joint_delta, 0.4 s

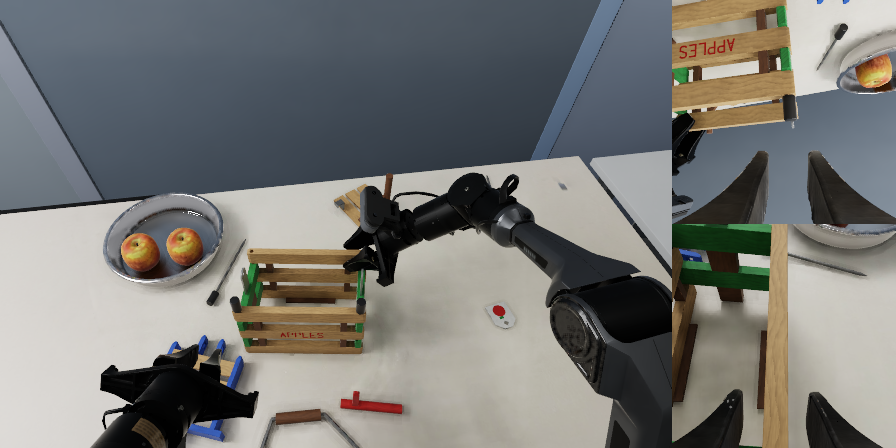R joints 14 121 -92 51 57 -97, 444 -62 134, 9 74 -66, 99 -13 0, 33. L joints -53 58 -36 51 49 111, 236 145 232, 77 -14 -62, 25 96 9, 23. Camera 0 7 746, 65 -7 -76, -10 -99 0

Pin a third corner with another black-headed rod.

R482481498483527505501 L500500500500500500501
